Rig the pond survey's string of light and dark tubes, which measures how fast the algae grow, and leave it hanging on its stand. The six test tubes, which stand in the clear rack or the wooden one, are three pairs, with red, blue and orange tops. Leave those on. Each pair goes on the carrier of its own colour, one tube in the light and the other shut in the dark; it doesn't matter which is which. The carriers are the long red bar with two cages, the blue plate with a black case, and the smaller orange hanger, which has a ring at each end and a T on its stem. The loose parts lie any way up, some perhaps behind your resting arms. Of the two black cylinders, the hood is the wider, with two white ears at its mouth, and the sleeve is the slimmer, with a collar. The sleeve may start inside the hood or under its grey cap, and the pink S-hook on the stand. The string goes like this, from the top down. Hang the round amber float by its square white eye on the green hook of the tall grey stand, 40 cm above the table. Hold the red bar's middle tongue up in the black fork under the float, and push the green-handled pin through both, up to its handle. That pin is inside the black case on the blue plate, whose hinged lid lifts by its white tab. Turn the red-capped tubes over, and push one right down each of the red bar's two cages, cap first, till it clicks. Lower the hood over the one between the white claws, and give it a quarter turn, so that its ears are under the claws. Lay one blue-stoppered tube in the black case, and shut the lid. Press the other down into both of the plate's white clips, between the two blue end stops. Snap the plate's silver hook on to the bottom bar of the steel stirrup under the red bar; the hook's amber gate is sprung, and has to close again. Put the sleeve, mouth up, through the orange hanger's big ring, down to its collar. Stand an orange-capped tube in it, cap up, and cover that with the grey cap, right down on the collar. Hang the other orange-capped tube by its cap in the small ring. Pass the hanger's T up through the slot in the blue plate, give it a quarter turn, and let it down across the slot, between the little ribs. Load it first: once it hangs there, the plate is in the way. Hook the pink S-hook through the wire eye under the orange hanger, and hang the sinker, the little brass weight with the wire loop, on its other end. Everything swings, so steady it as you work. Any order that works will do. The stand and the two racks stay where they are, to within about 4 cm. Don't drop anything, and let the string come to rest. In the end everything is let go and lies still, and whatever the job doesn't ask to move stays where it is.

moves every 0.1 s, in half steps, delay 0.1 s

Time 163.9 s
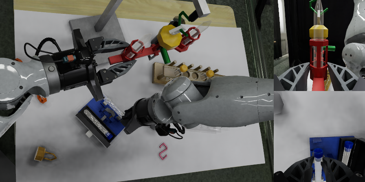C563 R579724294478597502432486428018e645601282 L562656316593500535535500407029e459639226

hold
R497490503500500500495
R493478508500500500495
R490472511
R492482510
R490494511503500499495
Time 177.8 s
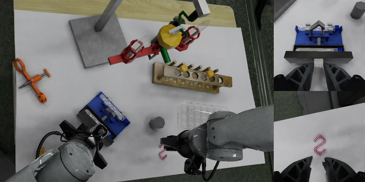C563 R615721274500600500400500510023e654588277 L558722283539583541572501431016e472649209

L507494511473498524490
L507496511474498527490
L502498511472504533490e499456694
L498498512468506538490e523444698
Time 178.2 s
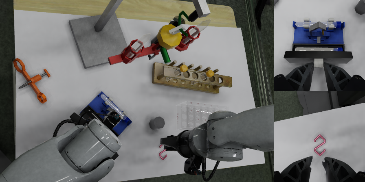C563 R615721274500600500400500510023e654588277 L561721283527593526574498433016e478651225

L495498513465506541490e548438688
L492498516464506543490e566432671
L490500516476504532490e552448613
L489500515492502518490e529470558
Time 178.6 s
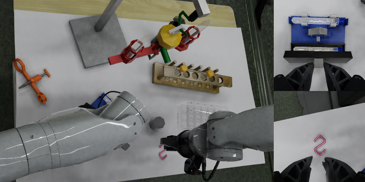C563 R615721274500600500400500510023e654588277 L562721284509599506573497432016e483643251

L489502513502500507514
L495502502501500503511
L496502501499500502508
hold
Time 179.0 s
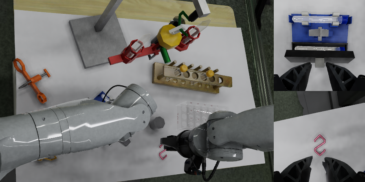C563 R615721274500600500400500510023e654588277 L561721285503600504572500431026e486640257

hold
hold
L500498500512500489500
L501500503524500479500
L499502491524500472500
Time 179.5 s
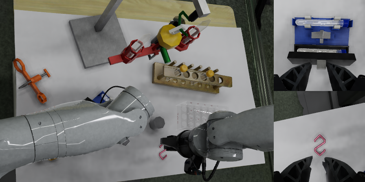C563 R615721274500600500400500510023e654588277 L561721287508599511573502431026e483640256

L500502487524502472500e435474486
L499502489524502474500e442470491
L498500495527504477500
L496500492525502475500
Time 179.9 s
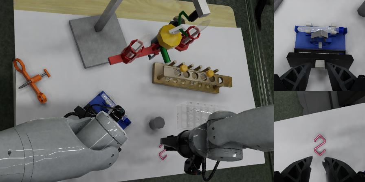C563 R615721274500600500400500510023e654588277 L562721287525593527573500431026e472637251

L498502487524500474500
L498504489525500475500
L498506487524500474500
L496508488523500476500
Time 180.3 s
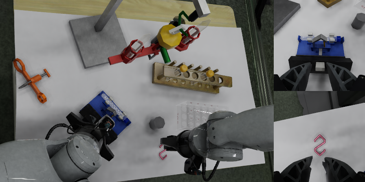C563 R615721274500600500400500510023e654588277 L562720288544576547572501431026e463635244

L494506492525500477500
L495508490513500486500
L493512489
hold
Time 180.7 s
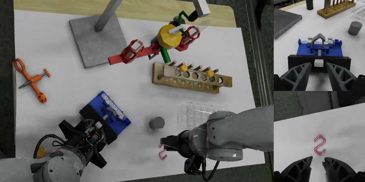C563 R615721274500600500400500510023e654588277 L561721286553563556573500431026e461636239

hold
L500498500500500500482
L500498500500500500482
L500500500500500500490
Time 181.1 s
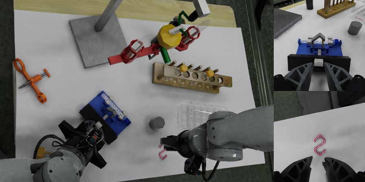C563 R615721274500600500400500510023e654588277 L561721286553563556573500431017e461636239

L500500500500500500493
L500500500500500500493
L499500502500500500493
L502500505490500511490
L506500506478500522490
L508500509472500526490
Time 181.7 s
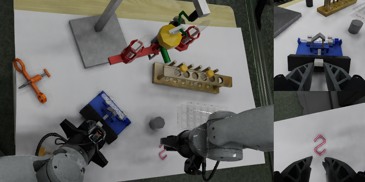C563 R615721274500600500400500510023e654588277 L562721287550569553573500431016e462636240

L508502509472502526490
L506504508474502527490
L506504508474500527490
L506506508472500526490
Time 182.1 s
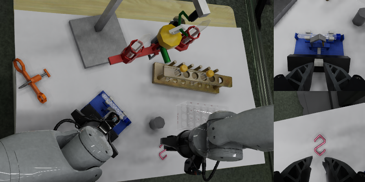C563 R615721274500600500400500510023e654588277 L564721288535586537572500431016e468637248

L505508510472500526490
L503510510474500527490
L504510508474500527490
L504512508472498526490
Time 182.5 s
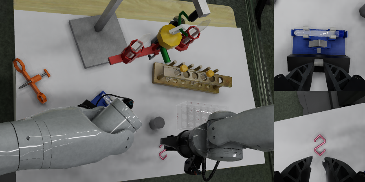C563 R615721274500600500400500510023e654588277 L565722289518597518572500431016e480638256

L502514507472498526490e576472562
L498510506484500516490e545470549
L492506506497502508490
L491506501501500504514
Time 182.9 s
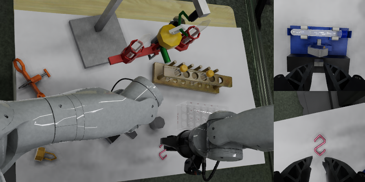C563 R615721274500600500400500510023e654588277 L567723290505600504572499431016e491636264

L491506501501500504511
L493504502499500502508
hold
hold
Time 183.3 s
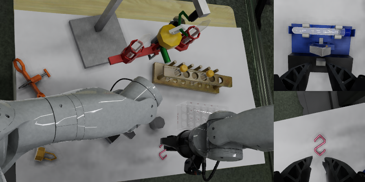C563 R615721274500600500400500510023e654588277 L565724290503600504572500431026e492636264

hold
L498458499
L497416497
L503434503
